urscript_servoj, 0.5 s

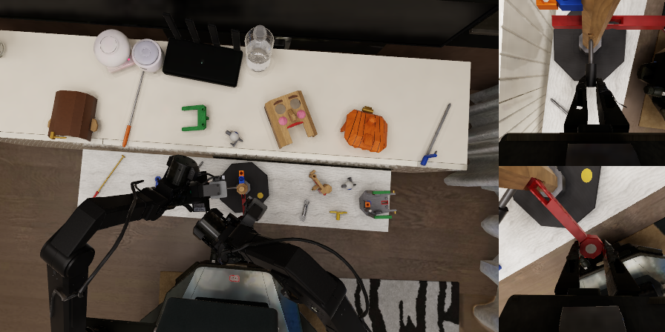R joints 56 129 -84 28 -34 86, 266 -27 -1, 22 -12 -97, -53 -85 -1, 27. L joints -28 120 -65 -10 -15 54, 353 60 -13, 10 -56 -82, -98 -17 -1, 13. Camera 384 -34 870, 5 1 -100, 8 -100 -1
servoj([0.9849, 2.2585, -1.4724, 0.4844, -0.5975, 1.4975]) # right
rq_move(185) # right
servoj([-0.4949, 2.0899, -1.1403, -0.1768, -0.2599, 0.9469]) # left
rq_move(220) # left

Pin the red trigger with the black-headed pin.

rq_move(255) # right
servoj([-0.4896, 2.0717, -1.1375, -0.1668, -0.2762, 0.9567]) # left
rq_move(255) # left
